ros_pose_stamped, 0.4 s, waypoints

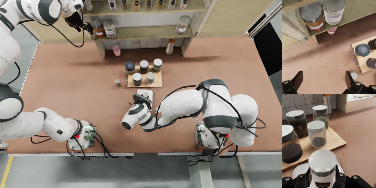R 254 -6 112, 76 -36 -55, -45 -89 -2, 43. L 557 375 475, 24 -9 -97, -34 -94 0, 84. Camera -92 24 1048, 36 1 -93, -1 -100 -1
right_pose: {position: {x: 0.2536, y: -0.0062, z: 0.1116}, orientation: {x: 0.855, y: -0.206, z: 0.466, w: 0.101}}
right_gripper: {position: 0.0428}
left_pose: {position: {x: 0.5569, y: 0.3748, z: 0.4752}, orientation: {x: 0.976, y: -0.172, z: 0.128, w: 0.022}}
left_gripper: {position: 0.0845}

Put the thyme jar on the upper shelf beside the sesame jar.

right_pose: {position: {x: 0.3185, y: -0.0662, z: 0.2127}, orientation: {x: 0.857, y: -0.202, z: 0.461, w: 0.111}}
right_gripper: {position: 0.0200}
left_pose: {position: {x: 0.5571, y: 0.3749, z: 0.4751}, orientation: {x: 0.976, y: -0.172, z: 0.128, w: 0.022}}
left_gripper: {position: 0.0848}
